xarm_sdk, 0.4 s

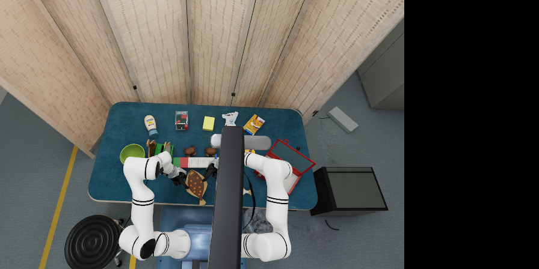R 308 9 174, -51 81 -29, 46 -3 -89, 35, tips -31 75 136, -35 125 135, -30 80 72, -46 84 67, -64 89 60. L 264 88 148, -57 -78 -27, 46 -2 -89, 5, tips 32 89 129, 37 111 127, 32 81 71, 49 85 65, 66 90 57. Camera 4 31 1297, 45 -1 -89, 2 -100 2
right.set_servo_cartesian([307.6, 8.9, 173.7, -108.2, -20.9, 38.7])
right.set_gripper_position(311)
right.move_thumb(-31.0, 75.2, 136.4)
right.move_index(-35.3, 125.3, 134.9)
right.move_middle(-29.5, 79.8, 72.2)
right.move_ring(-46.4, 83.5, 66.6)
right.move_little(-63.7, 88.8, 60.0)
left.set_servo_cartesian([264.0, 88.4, 148.2, -107.1, 21.6, 137.5])
left.set_gripper_position(48)
left.move_thumb(32.2, 89.3, 129.0)
left.move_index(37.5, 110.8, 127.3)
left.move_middle(32.1, 80.6, 71.5)
left.move_ring(49.1, 85.2, 65.1)
left.move_little(65.5, 90.2, 57.4)

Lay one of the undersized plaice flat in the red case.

right.set_servo_cartesian([302.5, 15.8, 170.4, -107.9, -21.1, 38.7])
right.set_gripper_position(0)
right.move_thumb(-29.1, 88.8, 130.7)
right.move_index(-33.4, 111.0, 129.0)
left.set_servo_cartesian([264.2, 88.5, 148.2, -107.0, 21.6, 137.5])
left.set_gripper_position(0)
left.move_thumb(32.2, 89.2, 129.1)
left.move_middle(32.0, 80.6, 71.4)
